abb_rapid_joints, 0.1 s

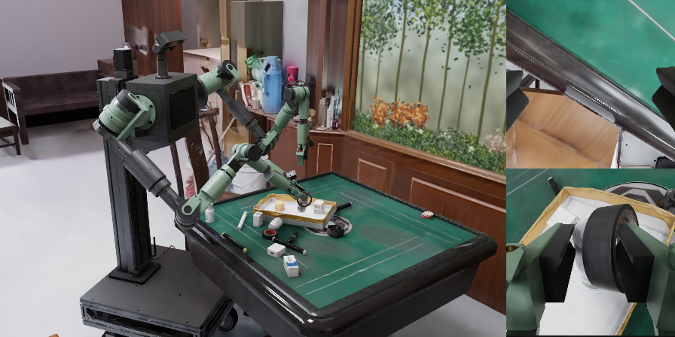R joints 141 -79 -120 -97 35 74 38, 530 -3 139, 55 56 -62, 49 -82 -30, 26. L joints 49 82 -89 -108 -31 141 -37, 421 437 107, 3 -4 -100, 2 -100 4, 75. Camera 936 -1678 866, -32 88 -34, 94 34 0
T_ROB_R: MoveAbsJ [140.7,-79.3,-120.1,-97.4,34.5,73.9,37.9], vmax, fine, tool0;
T_ROB_R: g_MoveTo 26.2;
T_ROB_L: MoveAbsJ [48.6,82.4,-89.0,-107.6,-31.0,141.3,-36.9], vmax, fine, tool0;
T_ROB_L: g_MoveTo 75.4;

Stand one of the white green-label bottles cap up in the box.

T_ROB_R: MoveAbsJ [141.9,-79.0,-126.4,-94.7,30.6,67.5,29.5], vmax, fine, tool0;
T_ROB_R: g_MoveTo 23.2;
